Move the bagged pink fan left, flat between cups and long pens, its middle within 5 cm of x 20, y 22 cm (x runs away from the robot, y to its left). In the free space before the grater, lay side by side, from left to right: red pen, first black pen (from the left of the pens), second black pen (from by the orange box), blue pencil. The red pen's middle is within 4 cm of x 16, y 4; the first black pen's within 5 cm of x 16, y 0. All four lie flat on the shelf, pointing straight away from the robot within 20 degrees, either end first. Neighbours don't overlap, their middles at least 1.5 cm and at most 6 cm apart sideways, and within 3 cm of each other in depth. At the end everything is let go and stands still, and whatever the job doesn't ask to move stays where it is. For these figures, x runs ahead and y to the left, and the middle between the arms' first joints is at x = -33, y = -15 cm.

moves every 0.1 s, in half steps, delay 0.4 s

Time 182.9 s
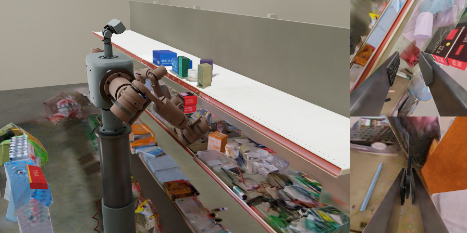C519 R543697711566564538550500413006e512651613 L488685788526582551539443572034e444627810

R446502603524490516494e471504534
R426498625529486520494e463504539
R428494615529488520494e464504537
R450494577518492514494e475502524
R478498532507496505494e489500511
R495500507
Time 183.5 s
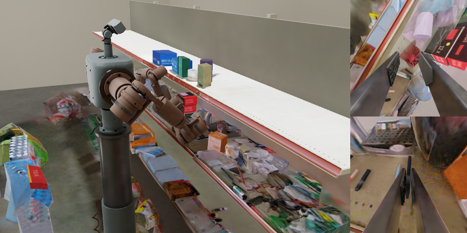C519 R536696725560563549554514417006e509652617 L488685788526582551539443572034e444627810

hold
hold
hold
R500512500502516501494
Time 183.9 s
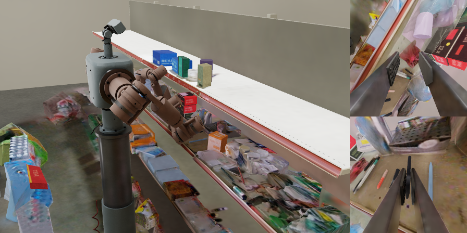C519 R528696738552562559556527422006e504652622 L488685788526582551539443572034e444627810

R501524498502528501494
R493518501500520500494
R495514502498508499494
R497518503
R499516502
R498512499
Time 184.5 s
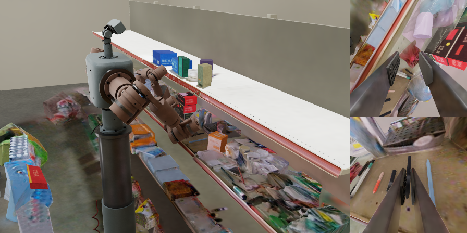C519 R529698738558562553546528416006e499653625 L488685788526582551539443572034e444627810

R500506500500500500516
R500502500500500500516
R500500500500500500508
hold
